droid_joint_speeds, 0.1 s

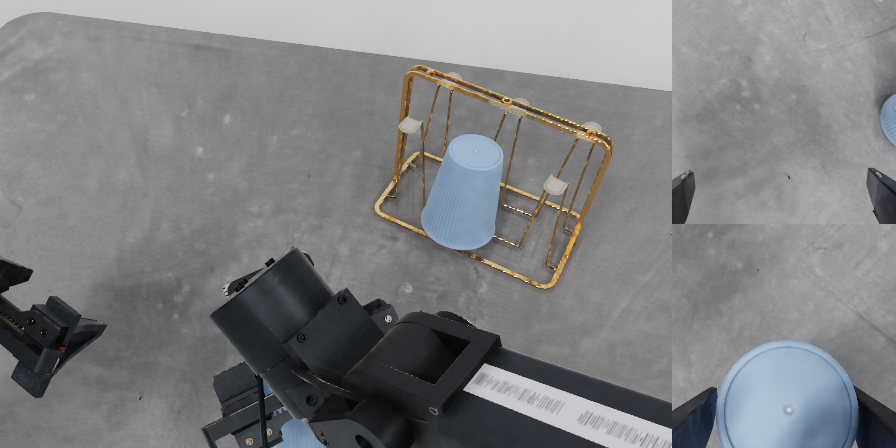R joints 62 85 61 -31 19 15, 230 2 133, 50 32 -81, 63 -77 8, 63. L joints -27 46 48 -51 -3 -3, 216 197 185, 58 -26 -77, -40 -91 1, 84. Camera -27 -81 622, 64 14 -76, 22 -98 0

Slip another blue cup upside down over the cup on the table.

[0.01, 0.00, -0.09, 0.10, 0.00, 0.00, 0.52, 0.00, 0.00, 0.00, 0.00, 0.00, 0.00, 0.15]
